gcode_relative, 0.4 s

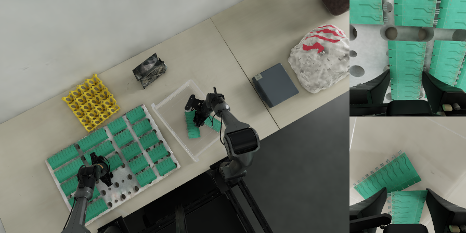R 285 -314 28, -4 22 -97, 58 -79 -20, 73. L 280 196 55, 5 0 -100, 100 5 5, 59. Camera 194 -121 1111, 13 -8 -99, -48 -88 0

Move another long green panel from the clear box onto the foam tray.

T1 G91 G1 X0.4 Y-0.1 Z0.2 A0.0 B0.0 C0.0 S73.8
T2 G91 G1 X2.5 Y1.0 Z-2.2 A-0.3 B1.3 C-0.3 S18.4
